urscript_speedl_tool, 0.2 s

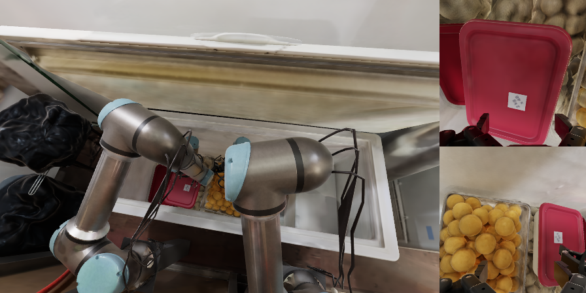R -65 1049 248, -36 90 -23, -93 -32 20, 87. L -266 1141 257, -22 89 -40, 97 16 -18, 88. Camera 1456, -6 92 38, 100 7 0

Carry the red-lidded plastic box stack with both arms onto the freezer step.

speedl(in_tool([0.000, 0.040, 0.045, -0.02, 0.02, 0.03]), a=5) # right
rq_move(0) # right
speedl(in_tool([0.002, -0.031, 0.002, -0.15, -0.01, 0.08]), a=5) # left
rq_move(0) # left
